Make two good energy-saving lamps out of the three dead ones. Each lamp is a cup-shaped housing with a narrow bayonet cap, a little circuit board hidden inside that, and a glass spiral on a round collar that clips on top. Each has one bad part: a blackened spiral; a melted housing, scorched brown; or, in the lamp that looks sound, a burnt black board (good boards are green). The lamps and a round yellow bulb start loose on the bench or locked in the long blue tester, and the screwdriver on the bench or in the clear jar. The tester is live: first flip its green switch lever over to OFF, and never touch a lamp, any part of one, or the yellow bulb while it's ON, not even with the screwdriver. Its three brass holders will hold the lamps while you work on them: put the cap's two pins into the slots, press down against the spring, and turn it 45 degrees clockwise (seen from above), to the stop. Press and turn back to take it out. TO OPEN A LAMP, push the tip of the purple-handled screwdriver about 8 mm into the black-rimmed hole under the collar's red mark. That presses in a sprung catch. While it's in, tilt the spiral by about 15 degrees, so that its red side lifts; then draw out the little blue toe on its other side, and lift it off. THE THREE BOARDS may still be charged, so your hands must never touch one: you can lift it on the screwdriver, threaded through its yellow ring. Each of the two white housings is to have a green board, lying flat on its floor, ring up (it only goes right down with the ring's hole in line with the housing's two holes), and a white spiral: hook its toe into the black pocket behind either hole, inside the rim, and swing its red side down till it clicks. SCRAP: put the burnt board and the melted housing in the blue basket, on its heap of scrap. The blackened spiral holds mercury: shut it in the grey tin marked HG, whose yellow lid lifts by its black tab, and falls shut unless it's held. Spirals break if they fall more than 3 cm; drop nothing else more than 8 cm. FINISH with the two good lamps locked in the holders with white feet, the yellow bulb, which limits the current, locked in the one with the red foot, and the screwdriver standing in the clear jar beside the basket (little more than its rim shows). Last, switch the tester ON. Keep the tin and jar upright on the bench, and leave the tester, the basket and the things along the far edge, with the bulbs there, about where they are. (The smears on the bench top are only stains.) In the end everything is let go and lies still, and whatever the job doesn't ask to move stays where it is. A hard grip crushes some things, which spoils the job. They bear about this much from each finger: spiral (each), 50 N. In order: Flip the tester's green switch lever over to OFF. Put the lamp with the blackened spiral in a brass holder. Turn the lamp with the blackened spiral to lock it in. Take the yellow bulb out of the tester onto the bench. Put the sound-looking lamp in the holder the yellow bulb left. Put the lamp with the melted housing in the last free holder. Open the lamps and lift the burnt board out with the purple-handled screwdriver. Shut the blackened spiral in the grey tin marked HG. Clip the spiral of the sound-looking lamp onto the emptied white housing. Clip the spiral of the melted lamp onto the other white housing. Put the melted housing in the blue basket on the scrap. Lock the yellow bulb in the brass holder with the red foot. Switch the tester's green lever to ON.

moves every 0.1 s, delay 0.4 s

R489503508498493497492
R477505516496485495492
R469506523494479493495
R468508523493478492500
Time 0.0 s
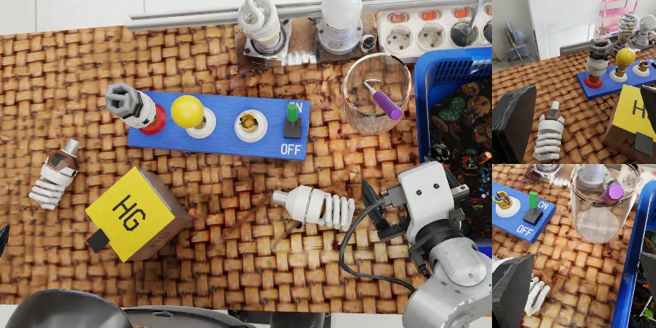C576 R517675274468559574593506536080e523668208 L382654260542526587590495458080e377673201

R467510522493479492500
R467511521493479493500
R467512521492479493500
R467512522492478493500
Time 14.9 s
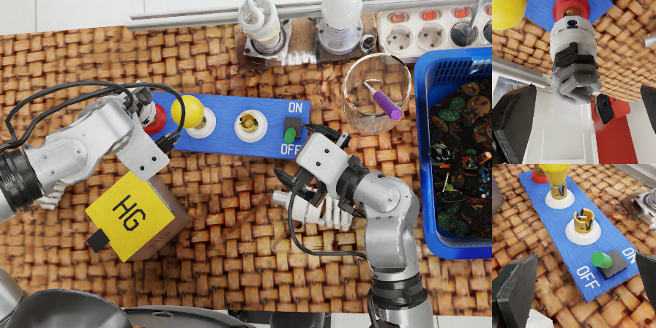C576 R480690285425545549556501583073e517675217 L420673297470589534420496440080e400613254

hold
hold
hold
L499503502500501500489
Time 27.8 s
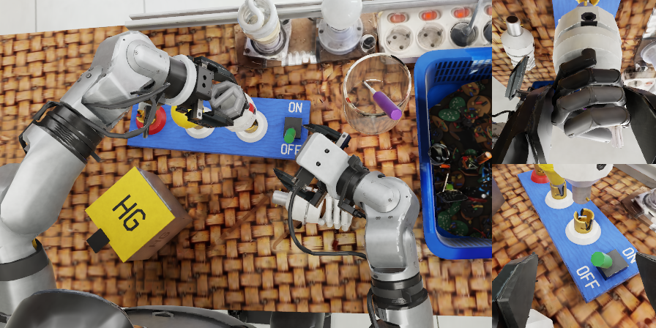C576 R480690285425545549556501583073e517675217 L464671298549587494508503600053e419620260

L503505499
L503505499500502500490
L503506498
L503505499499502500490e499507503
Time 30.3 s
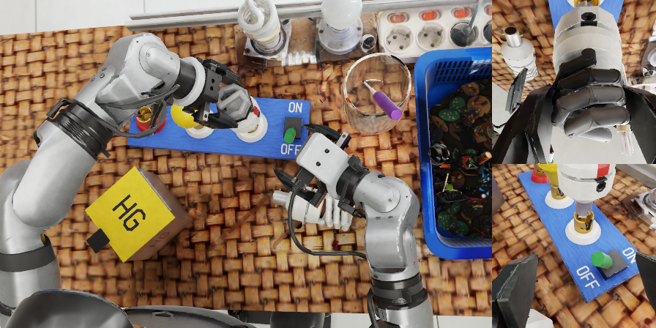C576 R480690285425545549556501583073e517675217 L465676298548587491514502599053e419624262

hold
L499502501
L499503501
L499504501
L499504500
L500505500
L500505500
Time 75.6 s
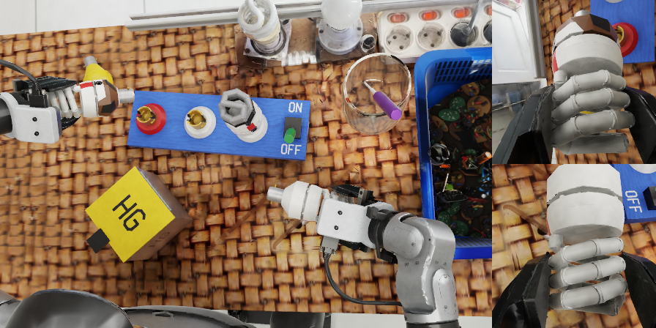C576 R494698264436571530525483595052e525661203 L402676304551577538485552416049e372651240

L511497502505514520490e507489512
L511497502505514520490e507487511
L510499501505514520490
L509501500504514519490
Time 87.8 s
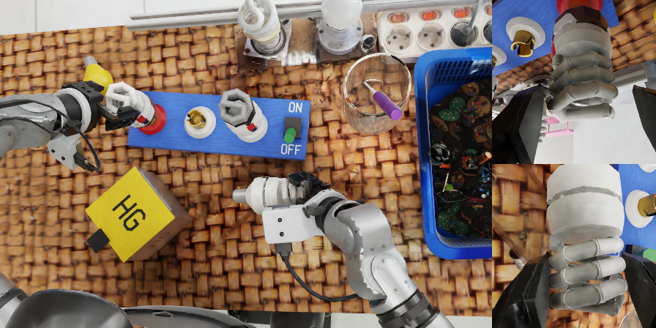C576 R480696269447578533491456589052e526662212 L417679304526589538417500556068e382631252

R488498506508493492490 L493502490497499501500
R485498506509491491490 L490504488497498501500
R489499504506493493490 L494504490497499501500
R488498505506493493490 L492505490497499501500
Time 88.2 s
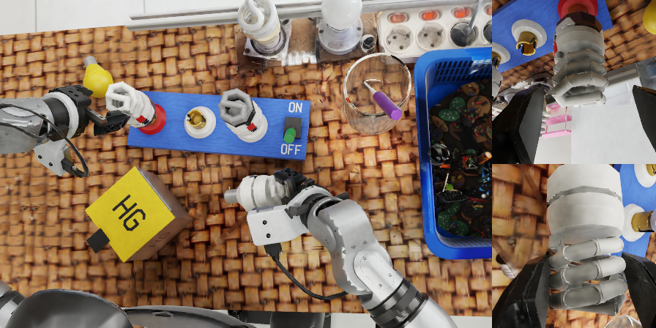C576 R476696270450579535481451585052e526662216 L415675301524590537416500555068e381629250

R487498506507492492490 L492506489496499501500
R484496507510490491490 L489507487496498501500
R489499505507493494490 L493506490497498501500
R489498505507493494490 L497505493
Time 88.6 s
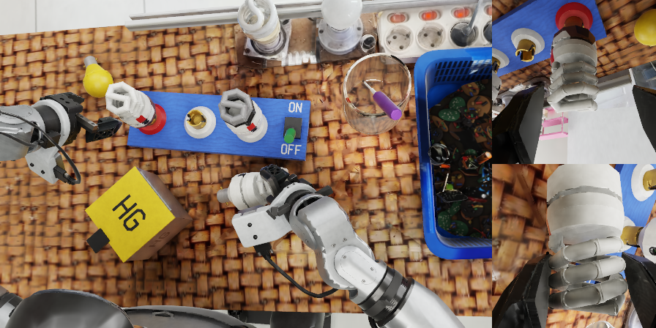C576 R472695272454581537469447579052e525662221 L412676298523590537415500553068e379629248

R487496506508492493490 L501503496
R484494509510490491490e488508520 L501503497
R488496506507493493490e490508513 L501503498
R489496506507493493490 L501503498
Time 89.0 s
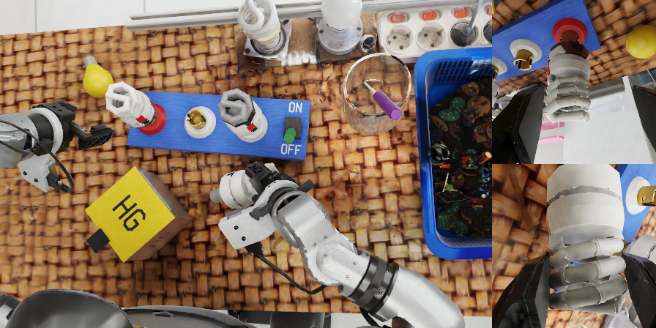C576 R468694273457582538457444571052e524663227 L408677296521591535414500550068e377629246

R489495508509492492490 L501502498e502495500
R485493509510490492490 L501501499e502494499
R489495507508493494490
R489495506507493494490 L500503499
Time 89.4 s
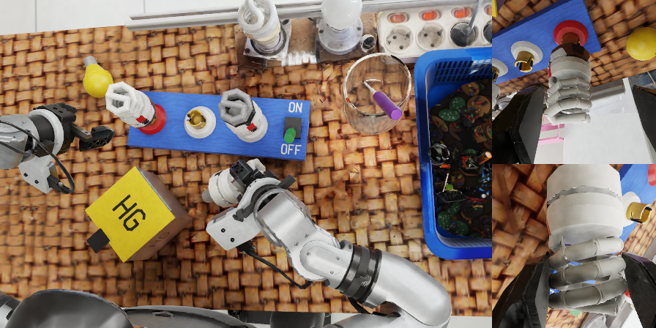C576 R464693275460582540446443562052e521665232 L408677295521591535413500550068e377629245

R488493507508491493490
R484490509510489492490 L501498501
R489494507508493494490 L500498500
R489494507508493494490
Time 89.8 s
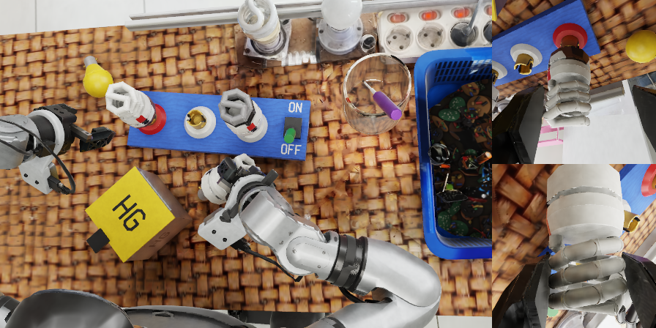C576 R460692276462582543436443551052e518665237 L408678295520592534413500550068e377628245

R488492508509492493490
R485489510511489492490
R489492508508492494490e493488516
R490492509508493494490e493486516
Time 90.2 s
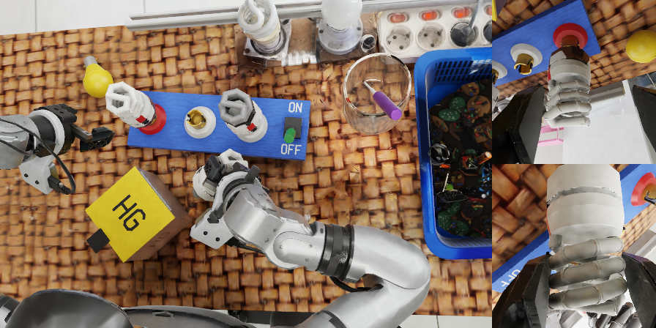C576 R456690278463581545427445541052e516664241 L408677295520592534413500550068e377628245

R489491510508493493490
R487490510508492493490
R489491508507493494490
R491490510507495493490
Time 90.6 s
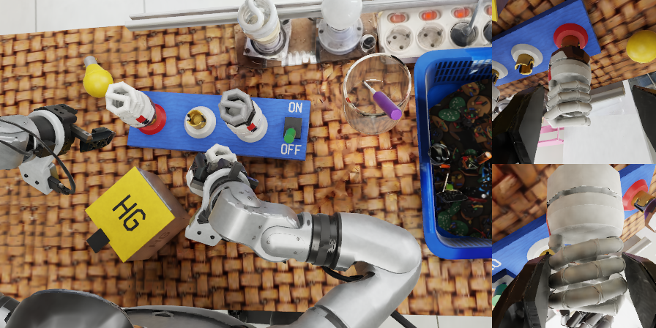C576 R453688280465581548419448528052e513662246 L408677295520592534413500550068e377628245

R490489513508495492490
R489487515510494491490e487479517
R491488515510495491490e489477515
R492488514509496492490
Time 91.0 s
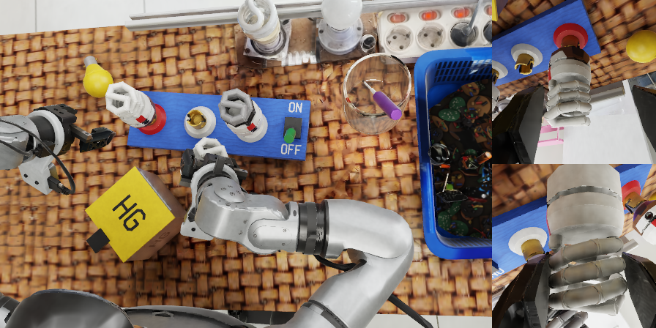C576 R450685282468580551413454517052e510658251 L408677295520592534413500550068e377628245

R493490514507498492490
R492488516507497492490
R493487517508497491490
R495489514507498493490e490480508
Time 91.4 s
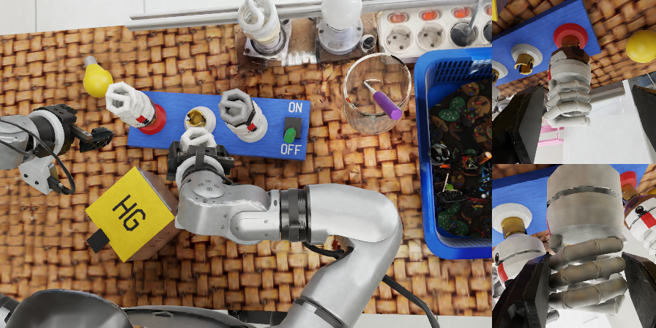C576 R447682286472578557408462506052e506652256 L408677295520592534413500550068e377628245

R495489513507499494490e490479507
R496489513506500494490
R496489514506500494490
R495489513506500495490
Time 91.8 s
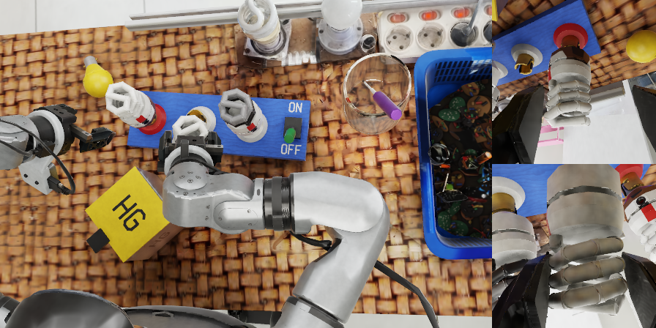C576 R445679290478576561404472501052e502648259 L408677295520592534413500550068e377628245

R496489513506500495490
R496488513506500495490e491482503
R496488512507499495490e491480503
R497490510505500497490
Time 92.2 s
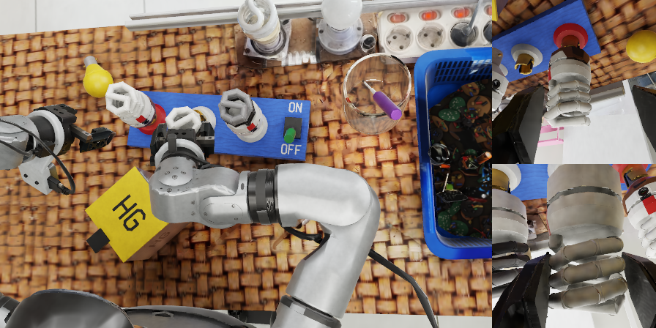C576 R444677293482575564402479497052e499642261 L408677295520592534413500550068e377628245

R498494510504501498490
R497494510505501498490
R495494510506500497490
R495493511507499497490
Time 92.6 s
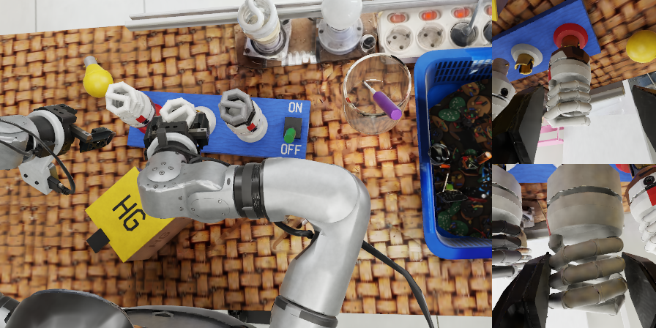C576 R443675296486573567401485495052e497638262 L408677295520592534413500550068e377628245

R496491512507499497490e491487501
R496491512507500498490e492486501
R496492510506500498490
R497495509505501498490
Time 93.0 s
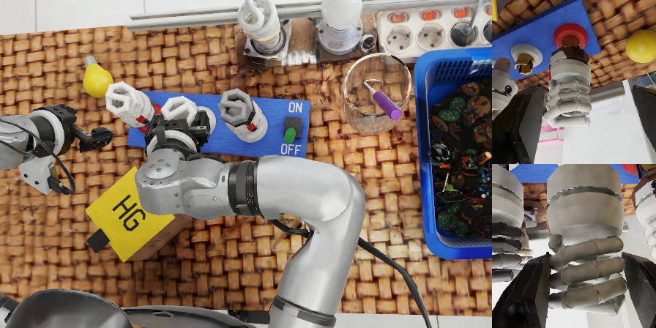C576 R443677297489573567401489495052e495638262 L408677295520592534413500550068e377628245

R496493510505500498490
R495492511506500498490
R495491511507500498490
R495491511507500497490
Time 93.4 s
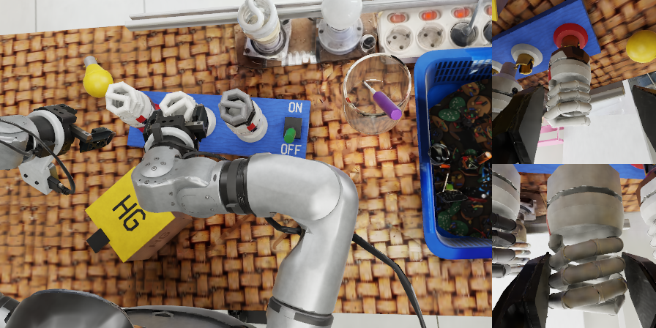C576 R442677299491571569400493494052e493635263 L408677295520592534413500550068e377628245

R495490512507500497490e490490501
R496490511507500498490e492489500
R498491508505500499490
R498492506504501501490
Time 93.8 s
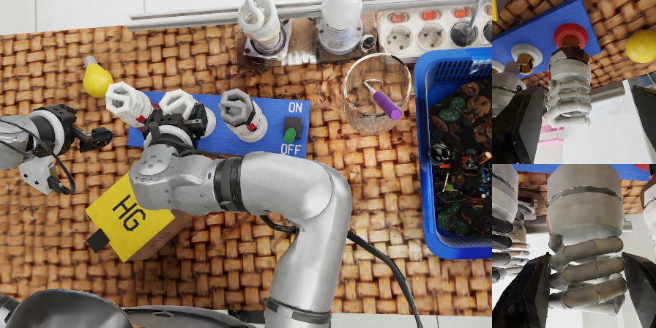C576 R442678300492571570400496494052e491635263 L408677295520592534413500550068e377628245

R497490505504500501490
R497490506504500501490
R497490506504500501490
R498492505504501500490
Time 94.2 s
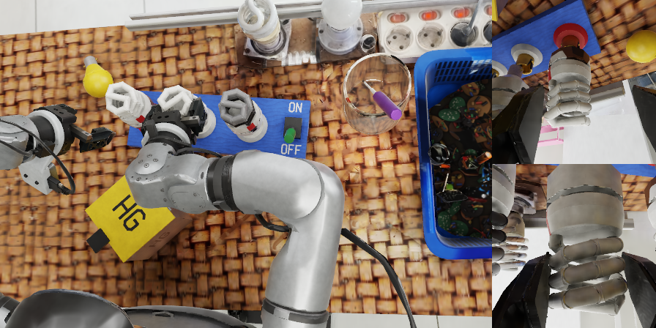C576 R441678301494569572400499493052e490633263 L408677295520592534413500550068e377628245

R499494503
R499496502
R500498502
hold
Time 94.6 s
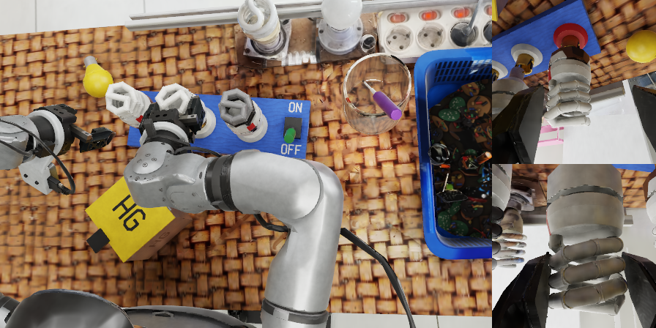C576 R441677302494568573400498493052e489633263 L408677295520592534413500550068e377628245

hold
hold
hold
R499503501498499500490
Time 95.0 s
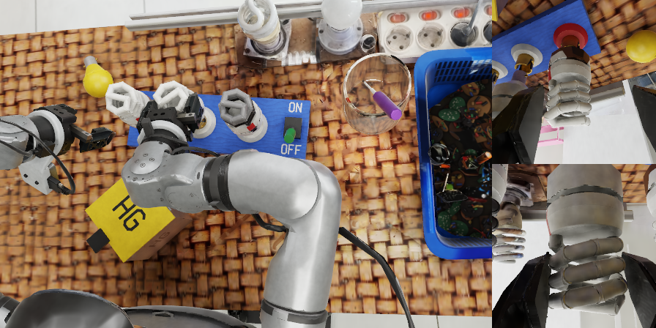C576 R441676303494566574400498494052e489633263 L408677295520592534413500550068e377628245

R497505502496498501490
R498505501496499501490
R498504498497499500490
R498503498
R499504498
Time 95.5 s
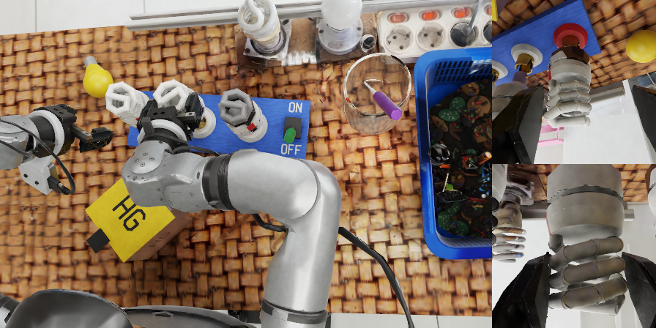C576 R441676303494566575400498493052e489633263 L408677295520592534413500550068e377628245

R500505499
R500506499
R500506499
R500507499
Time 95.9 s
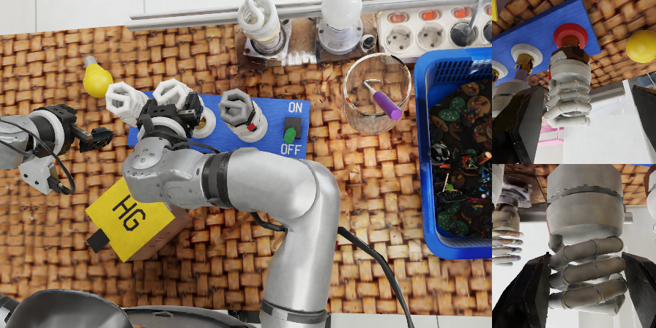C576 R440677304493568573400498492052e488633263 L408677295520592534413500550068e377628245

R501506499
R501507499
R501508499
R500510499
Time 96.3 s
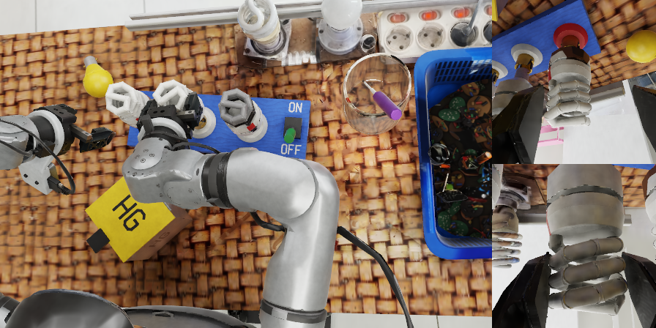C576 R440677304493568573400498492052e488633263 L408677295520592534413500550068e377628245

R500509499
R501509499
R501510500
R500509499
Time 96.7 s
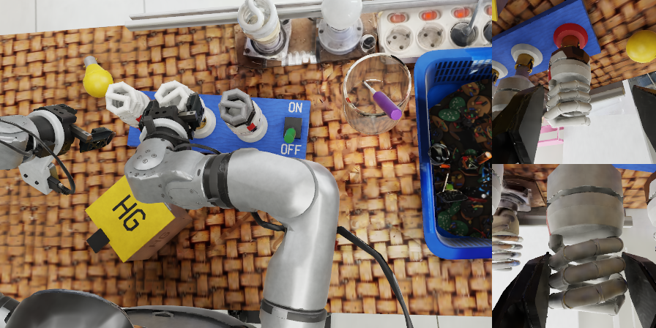C576 R440679304493568573400498492052e488634263 L408677295520592534413500550068e377628245

R500506499
R501503499
R501503499
R501503499
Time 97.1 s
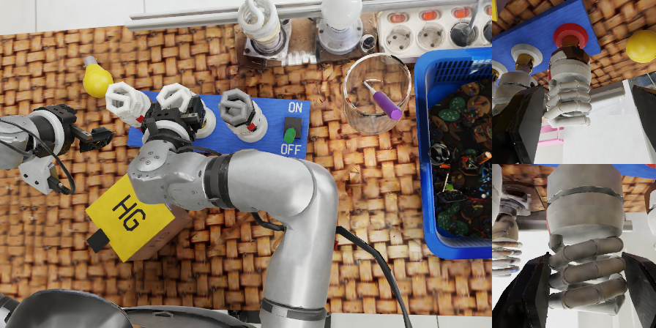C576 R440681303493568573400498492052e488635264 L408677295520592534413500550068e377628245

R501503499
hold
hold
hold
hold
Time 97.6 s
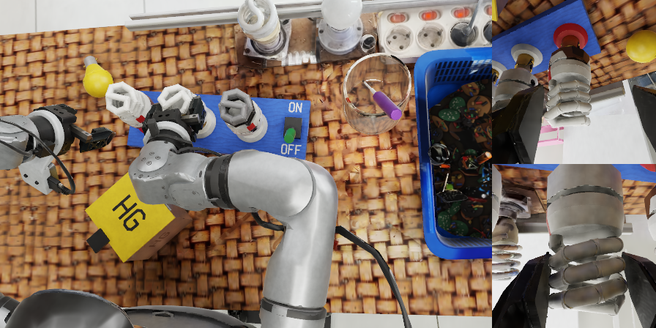C576 R440682303493568573400498492052e488636264 L408677295520592534413500550068e377628245

R500503500
R500506500
R500508500
R499508500
R500507499
R500505499
R501504499499506500490
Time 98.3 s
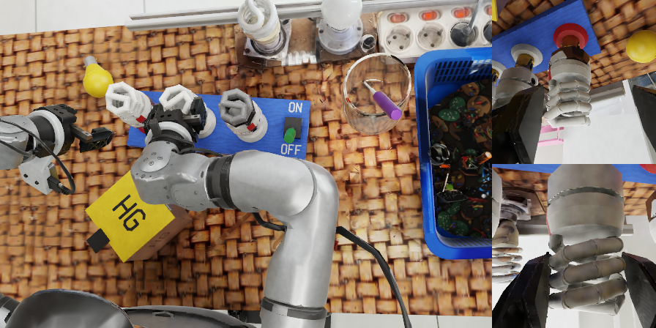C576 R440683303493568573400498492052e488637264 L408677295520592534413500550068e377628245

R501504499499512500490
R502503499498517500490
R502503499498518501490
R503502498498519501490
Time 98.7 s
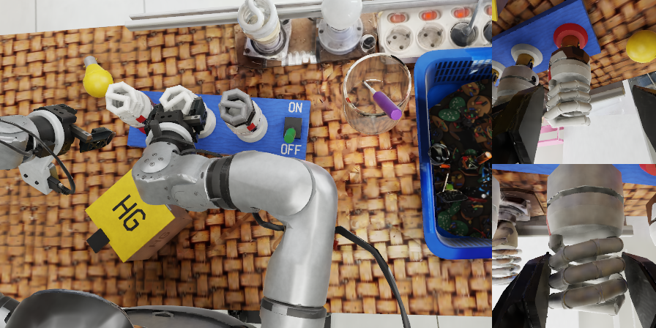C576 R440684304493568573400498492052e488637264 L408677295520592534413500550068e377628245

R503501498499519501490
R502500498499518501490e477494498
R502499499499518501490e476490497
R502500499499511500490
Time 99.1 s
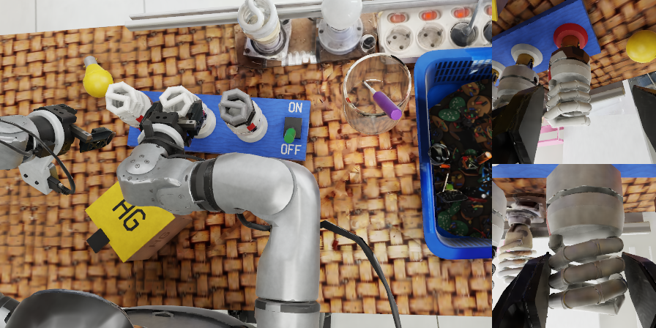C576 R440684303506567574401498510052e482639264 L408677295520592534413500550068e377628245

R502500500499505500490
hold
hold
hold
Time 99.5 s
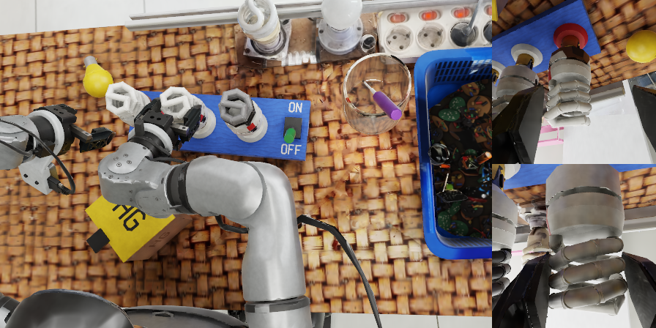C576 R441684303520568571405497530052e475638264 L408677295520592534413500550068e377628245

hold
hold
hold
hold
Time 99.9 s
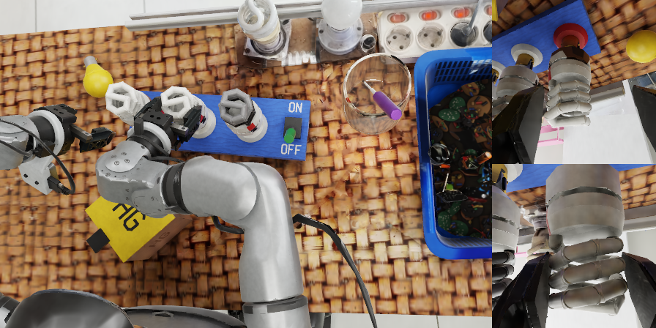C576 R441684303522568570405497532052e474638263 L408677295520592534413500550068e377628245

R501500500500500500514
R500500500500500500511
R500500500500500500508
hold
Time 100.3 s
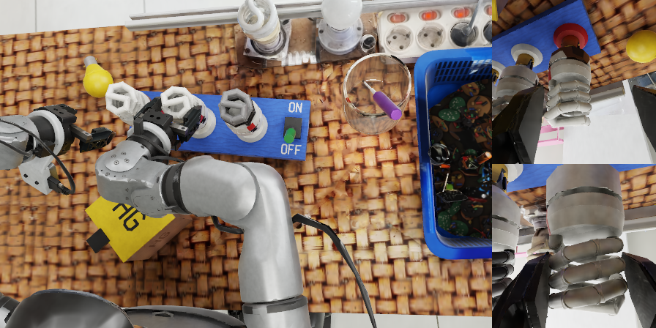C576 R441684303522568570405498532052e474637263 L408677295520592534413500550068e377628245

hold
hold
hold
hold
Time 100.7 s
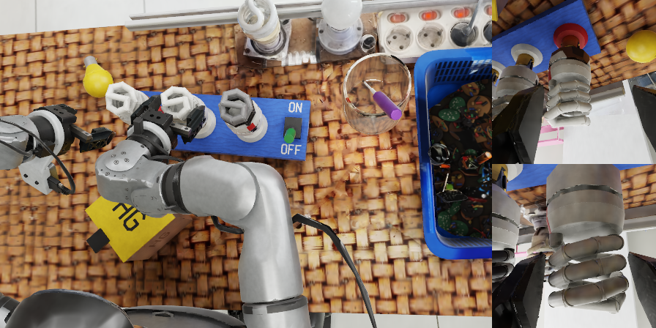C576 R441683303522568570405497532062e474637263 L408677295520592534413500550068e377628245

R499500500500494500500
R499500500500487500500
R498500500500482500500
R497500500500480500500
R496502499500480500500e516489500
R496502499499480499500e516490499
R497503498499481499500
R498503498499481499500
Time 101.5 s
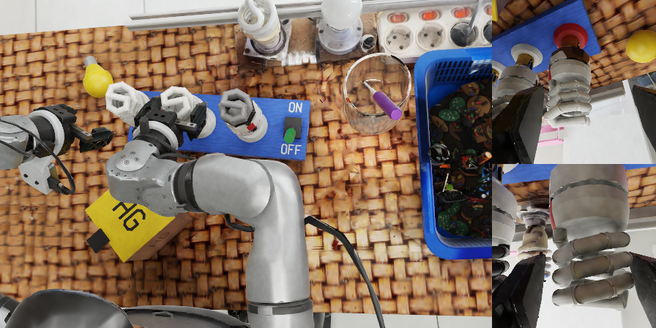C576 R441683304512568572402497520062e479636264 L408677295520592534413500550068e377628245

R498502498500487500478
R498501498500493500478
R498501499500497500486
R499501499499498500489
